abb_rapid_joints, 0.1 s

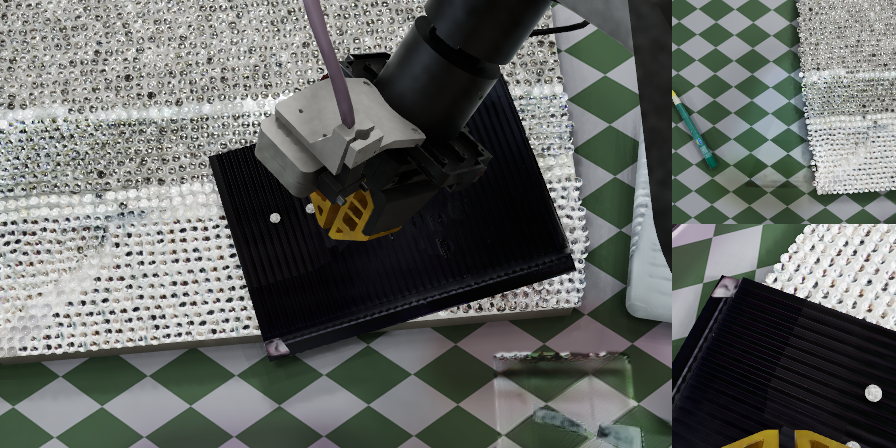R joints 24 128 92 -72 -40 -113, 282 12 56, -48 50 -72, 75 66 -4, 4. L joints 14 76 97 -84 6 11, 267 279 318, 46 2 -89, 2 -100 -1, 94. Camera 8 5 718, 38 1 -93, 0 -100 -1
T_ROB_R: MoveAbsJ [23.7,128.0,92.3,-72.3,-40.3,-113.0], vmax, fine, tool0;
T_ROB_R: g_MoveTo 4.3;
T_ROB_L: MoveAbsJ [13.9,75.9,96.7,-84.2,5.8,11.5], vmax, fine, tool0;
T_ROB_L: g_MoveTo 94.0;

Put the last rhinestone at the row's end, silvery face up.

T_ROB_R: MoveAbsJ [24.3,119.7,90.3,-70.3,-31.4,-105.9], vmax, fine, tool0;
T_ROB_R: g_MoveTo 1.4;
